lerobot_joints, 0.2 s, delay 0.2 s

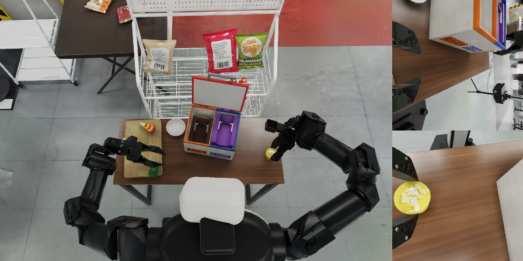R joints -85 -62 109 -91 -33 33 62, 393 -321 60, -21 29 -93, 94 -22 -28, 57. L joints -22 47 -29 -73 18 -14 -85, 377 203 97, -16 -85 -50, -98 18 0, 47. Camera 9 43 1347, 38 0 -93, -3 -100 -1
{"right_j1.pos": -85.3, "right_j2.pos": -61.8, "right_j3.pos": 109.2, "right_j4.pos": -90.6, "right_j5.pos": -32.7, "right_j6.pos": 33.3, "right_j7.pos": 61.6, "right_grip.pos": 60, "left_j1.pos": -21.6, "left_j2.pos": 46.9, "left_j3.pos": -29.2, "left_j4.pos": -72.9, "left_j5.pos": 18.4, "left_j6.pos": -14.2, "left_j7.pos": -84.9, "left_grip.pos": 49}

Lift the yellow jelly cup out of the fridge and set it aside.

{"right_j1.pos": -84.4, "right_j2.pos": -61.1, "right_j3.pos": 109.1, "right_j4.pos": -89.5, "right_j5.pos": -32.8, "right_j6.pos": 32.6, "right_j7.pos": 61.0, "right_grip.pos": 76, "left_j1.pos": -21.6, "left_j2.pos": 46.9, "left_j3.pos": -29.2, "left_j4.pos": -73.0, "left_j5.pos": 18.4, "left_j6.pos": -14.2, "left_j7.pos": -84.9, "left_grip.pos": 49}
